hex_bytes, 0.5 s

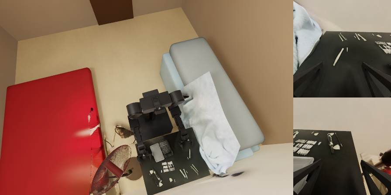R -9 1537 -62, 28 38 -88, -96 2 -29, 99. L 424 1538 73, 27 37 -89, -96 1 -28, 99. Camera 1591, 0 92 38, 100 0 0

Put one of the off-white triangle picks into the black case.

8147C9A4C89058679602B800800800800800800029
